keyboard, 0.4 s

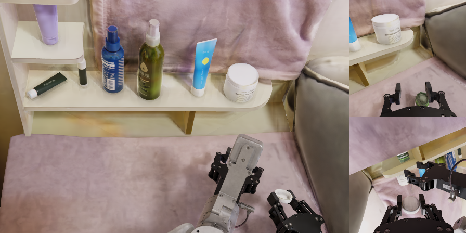R 255 724 408, -39 10 92, -89 -31 -34, 31. L 191 742 501, 34 29 89, 93 1 -36, 44. Camera 809, 7 78 63, 100 -9 0

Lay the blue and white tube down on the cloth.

R> a18 f24 w1 i4 e1 l9 x31 L> a37 r36 w18 i6 q4 l1
